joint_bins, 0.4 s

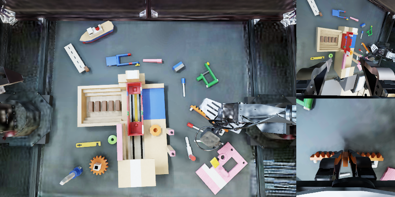R joints -6 -8 55 0 41 -61, 20 -247 30, -1 1 -100, -57 -82 -1, 9. L joints 14 -40 10 0 90 90, 60 255 393, 12 -49 -86, 19 -84 50, 61. Camera 0 1 699, 12 0 -99, 1 -100 0

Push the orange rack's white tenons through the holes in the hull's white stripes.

128 122 126 128 135 129 0 128 128 128 128 128 128 255
